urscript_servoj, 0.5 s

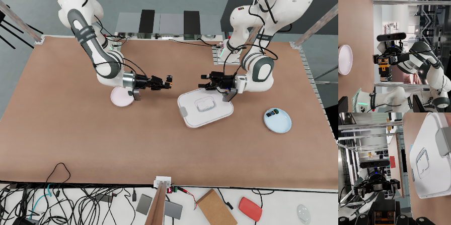R joints 30 15 7 -123 115 122 -48, 463 13 304, 7 99 -13, -12 -12 -98, 29. L joints 6 7 -15 -137 -92 97 52, 443 186 319, -5 -100 -7, 2 -7 100, 89. Camera 835 27 933, -33 0 -95, -2 100 0
servoj([0.5157, 0.2592, 0.1134, -2.1443, 2.0120, 2.1375, -0.8329]) # right
rq_move(172) # right
servoj([0.1112, 0.1163, -0.2576, -2.3925, -1.5997, 1.7016, 0.9092]) # left
rq_move(0) # left

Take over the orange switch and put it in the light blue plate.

servoj([0.5429, 0.4605, 0.1376, -1.9405, 2.0646, 2.0504, -0.9777]) # right
rq_move(255) # right
servoj([0.0640, 0.1965, -0.3019, -2.3741, -1.7348, 1.7275, 1.0082]) # left
